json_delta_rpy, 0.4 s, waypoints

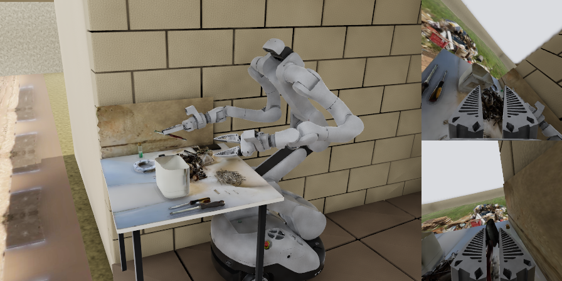R 544 -245 162, 98 3 -20, -1 -98 -20, 36. L 419 231 227, 79 -58 -22, -28 -64 71, 66. Camera 987 1681 827, -33 -88 -34, -94 35 0

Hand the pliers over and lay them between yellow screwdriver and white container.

{"right": {"position": {"x": -28.0, "y": 81.6, "z": 53.8}, "rotation": {"roll": 24.1, "pitch": -4.4, "yaw": 6.8}, "grip": 0.00}, "left": {"position": {"x": -39.8, "y": -77.6, "z": 4.9}, "rotation": {"roll": -24.6, "pitch": -5.6, "yaw": -6.0}, "grip": 0.56}}
